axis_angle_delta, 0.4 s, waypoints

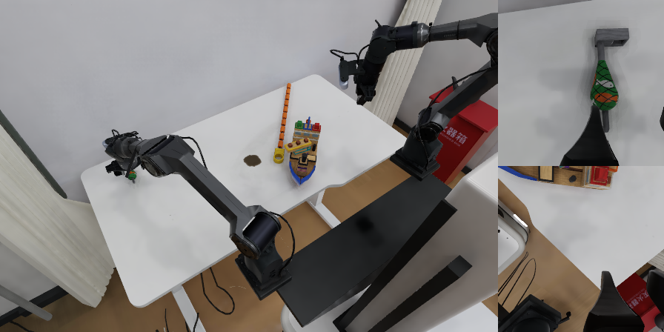R 208 -249 307, 14 -15 -98, 75 -63 20, 38. L 566 442 72, 41 -8 -91, -17 -99 1, 60. Camera -257 508 932, 53 -37 -77, -57 -82 0

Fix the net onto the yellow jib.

right position: 0.0 0.0 0.0; rotation: 0.57 -0.81 0.14 0.1; gripper: 3.7
left position: 0.0 1.5 -0.6; rotation: 0.44 -0.78 0.44 1.5; gripper: 6.0
